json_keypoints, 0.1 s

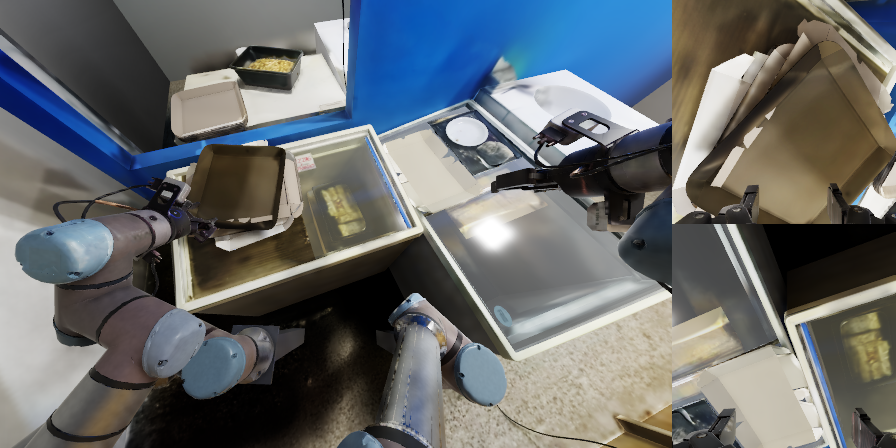R 366 -364 416, 47 -1 -88, 1 100 -1, 88. L 368 403 289, 65 10 -75, 54 64 55, 55. Camera 99 15 749, 46 2 -89, 2 -100 -1
{"right": {"points": [309.2, -361.8, 521.6, 365.4, -417.3, 416.4, 366.9, -309.7, 415.5]}, "left": {"points": [289.9, 391.5, 379.4, 387.8, 427.6, 309.3, 347.6, 379.2, 268.3]}}

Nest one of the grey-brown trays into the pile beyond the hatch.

{"left": {"points": [285.6, 398.5, 355.7, 385.6, 427.4, 287.6, 347.2, 392.7, 247.8]}}
